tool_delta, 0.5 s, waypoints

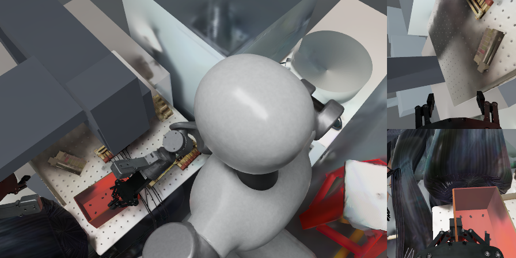R -226 966 248, -72 41 -55, -60 1 80, 3. L -489 920 340, 19 52 83, 10 83 -54, 70. Camera 1085, 0 89 45, 100 0 0

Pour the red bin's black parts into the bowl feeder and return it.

R502496474506508502497 L500500500500500500501
